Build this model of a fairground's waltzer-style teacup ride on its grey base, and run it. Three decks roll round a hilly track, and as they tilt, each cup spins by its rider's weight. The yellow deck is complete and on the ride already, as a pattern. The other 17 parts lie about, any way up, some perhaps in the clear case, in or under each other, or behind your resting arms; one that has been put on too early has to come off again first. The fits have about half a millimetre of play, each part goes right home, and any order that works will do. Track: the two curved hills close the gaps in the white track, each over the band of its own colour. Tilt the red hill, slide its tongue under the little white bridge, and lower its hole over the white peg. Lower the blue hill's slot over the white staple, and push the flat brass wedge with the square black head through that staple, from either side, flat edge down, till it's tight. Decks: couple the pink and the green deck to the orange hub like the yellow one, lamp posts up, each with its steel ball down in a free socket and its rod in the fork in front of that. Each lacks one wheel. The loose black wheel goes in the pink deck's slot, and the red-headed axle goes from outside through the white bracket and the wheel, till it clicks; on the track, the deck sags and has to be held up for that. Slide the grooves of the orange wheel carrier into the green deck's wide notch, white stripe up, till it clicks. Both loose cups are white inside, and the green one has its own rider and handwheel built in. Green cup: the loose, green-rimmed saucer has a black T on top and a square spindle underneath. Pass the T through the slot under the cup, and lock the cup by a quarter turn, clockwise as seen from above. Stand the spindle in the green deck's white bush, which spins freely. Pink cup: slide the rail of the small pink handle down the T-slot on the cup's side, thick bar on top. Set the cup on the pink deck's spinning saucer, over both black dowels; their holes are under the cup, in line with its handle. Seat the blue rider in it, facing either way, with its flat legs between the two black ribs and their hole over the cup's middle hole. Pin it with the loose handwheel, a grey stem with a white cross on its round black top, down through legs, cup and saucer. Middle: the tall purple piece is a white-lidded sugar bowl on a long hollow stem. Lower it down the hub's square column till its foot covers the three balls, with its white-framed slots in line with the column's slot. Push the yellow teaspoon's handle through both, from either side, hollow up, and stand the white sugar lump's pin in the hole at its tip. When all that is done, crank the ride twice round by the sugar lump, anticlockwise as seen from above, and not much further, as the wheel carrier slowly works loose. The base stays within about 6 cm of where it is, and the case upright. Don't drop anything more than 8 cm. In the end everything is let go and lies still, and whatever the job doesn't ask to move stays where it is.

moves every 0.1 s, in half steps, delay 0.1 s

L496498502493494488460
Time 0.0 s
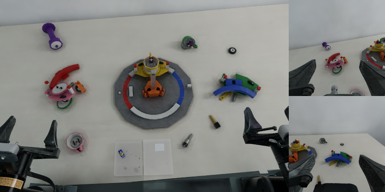C564 R573625302495523597600505504100 L425622293503517598599514495100

L492494506485488475460
L490490507480484465460
L492486510480482459464
L493486512480480459478
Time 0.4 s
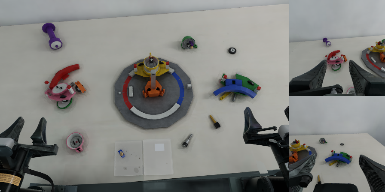C564 R573625302495523597600505504100 L424621293499525597600503500045

L493488514480480459493
L495490516482480459500
L495490518482480459500
L495490520482478459500
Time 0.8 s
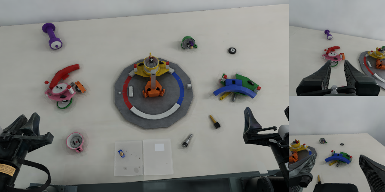C564 R573625302495523597600505504100 L423620295495537593598482512031

L495490520482478459500
L497492522484476459500
L497494522484476459500
L497496524484474461500
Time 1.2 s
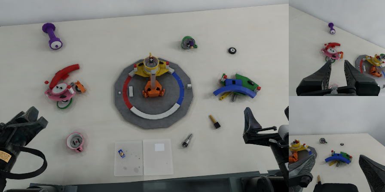C564 R573625302495523597600505504100 L422619299493548587589464527031

L497496526484474461500
L497498528484474461500
L497498530484476463500
L497500530484474463500
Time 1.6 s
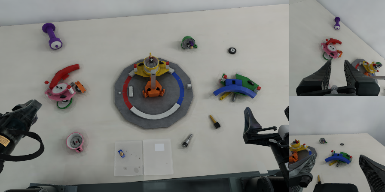C564 R573625302495523597600505504100 L421619303492558581575450543031

L498502532486474461500
L498502532486472461500
L498504534486472463500
L496506534486472463500
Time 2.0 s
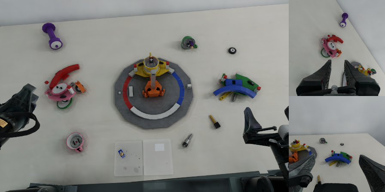C564 R573625302495523597600505504100 L420620308493567574557442558031

L496506536486470463500
L496508536486472463500
L496508536486470463500
L496512538486470463500
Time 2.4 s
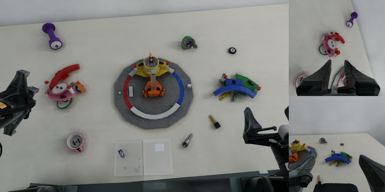C564 R573625302495523597600505504100 L419622313496574567534438571031

L496512538486470463500
L494514538486470463500
L494516538486470465500
L494516540486470465500
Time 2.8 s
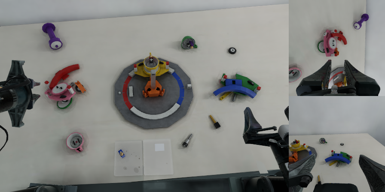C564 R573625302495523597600505504100 L417625319501581559510442581031

L494518540486468465500
L494520540486468463500
L494522540486468463500
L492522540486468465500
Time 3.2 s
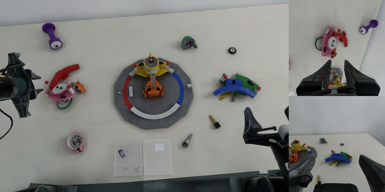C564 R573625302495523597600505504100 L416629325506585552485449585031

L492524540486470465500
L492526540488468465500
L492526540488468465500
L490528540486468465500
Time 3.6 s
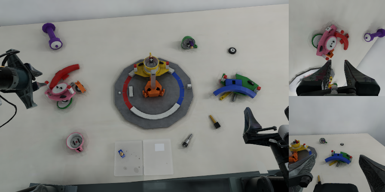C564 R573625302495523597600505504100 L414634332513587547462461584031

L490528540486468465500
L488530539486468465500
L488530537486468465500
L488532537486468465500
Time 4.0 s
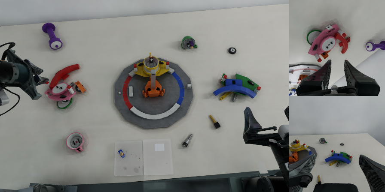C564 R573625302495523597600505504100 L411639338521588543441476577031

L488534537486468465500
L488536537486466465500
L488536535486466465500
L488534533488468467500
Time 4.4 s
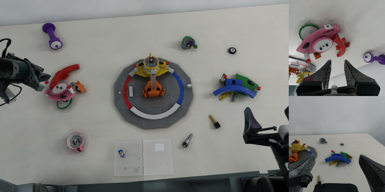C564 R573625302495523597600505504100 L408646344528587540425494566031

L489532529488472469500
L491524524491478476500
L499520520493484482500
L505516516497490488500
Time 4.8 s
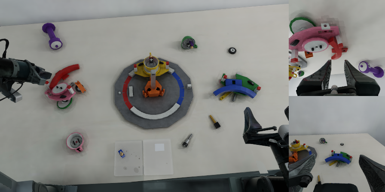C564 R573625302495523597600505504100 L405652348535585539416509554031

L507514514498492490500
L507512514498494492500
L505512516498494494500
L503512516500494494500
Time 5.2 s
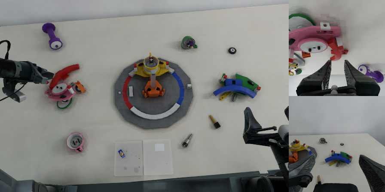C564 R573625302495523597600505504100 L406655349537584539415514551031

L503510516500494496500
L503506514
L503500512
L503498510
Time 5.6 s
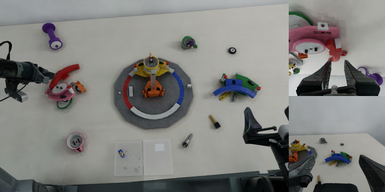C564 R573625302495523597600505504100 L405657350537584539414516549031

L506498508
L506498508
L506498506
L506498506
L504500504
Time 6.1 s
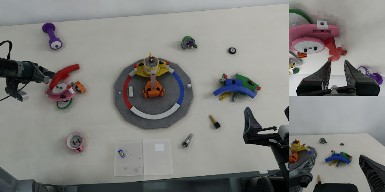C564 R573625302495523597600505504100 L406657351537584539414516548031

hold
hold
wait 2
L508510508498500498500
L515520517498500496500
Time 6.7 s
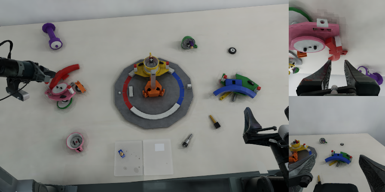C564 R573625302495523597600505504100 L406657351538584540414516548031

L513520515
L513520511
L509518510
L508514508
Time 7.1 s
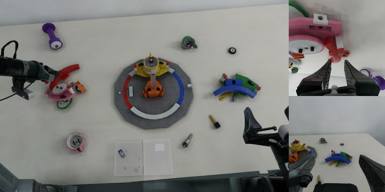C564 R573625302495523597600505504100 L408661354539584539414518547031

L506514506
L506514506
L508514508
L506512506
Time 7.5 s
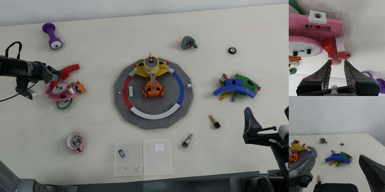C564 R573625302495523597600505504100 L409663355539584539413519546031

L506510506
L504510504
L504506504
hold
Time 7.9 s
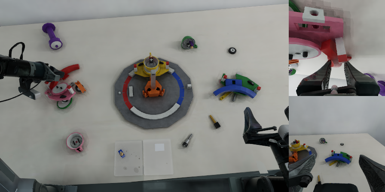C564 R573625302495523597600505504100 L410665356539584539413519546031

hold
hold
L500500500502502502469
L500500498502502502469
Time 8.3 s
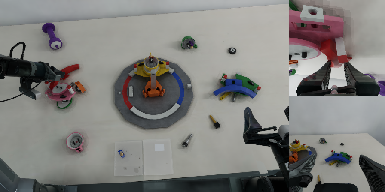C564 R573625302495523597600505504100 L410665356539583539414518547024

L500500498500502500484
L500500498500500500484
L500500498500500500484
hold
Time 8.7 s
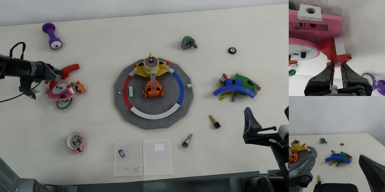C564 R573625302495523597600505504100 L410665356538583539414517548016

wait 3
L502488498
L502476498
L502454498
L504432496
L514430493502516506490
L522434493505530514490
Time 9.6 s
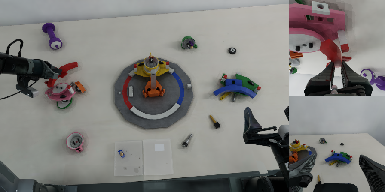C564 R573625302495523597600505504100 L411660356538584539414517548016

L529452489507540520490
L529464487509544522490
L527472487509546522490
L527474487511546523490
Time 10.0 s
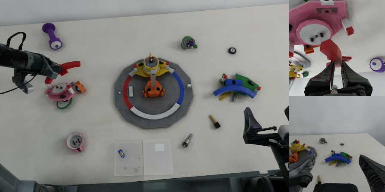C564 R573625302495523597600505504100 L415653354538586534424508564016

L525474489511546525490
L523474487511546525490
L523476487511546525490
L521476487511546523490
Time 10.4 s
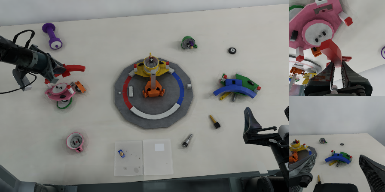C564 R573625302495523597600505504100 L420651352536589529442497581016

L519476487511546523490
L519476487511546523490
L517476487511546523490
L517476487509546524490
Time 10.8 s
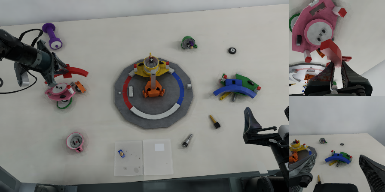C564 R573625302495523597600505504100 L424648350533591525464487593016

L515478487509546524490
L515476487511546525490
L513474489511546523490
L511474489511546523490
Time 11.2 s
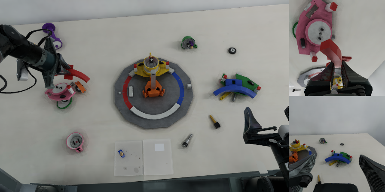C564 R573625302495523597600505504100 L427646347528593522490480598016

L511476487509546522490
L509476488509546522490
L509476488509546524490
L508474490511546525490
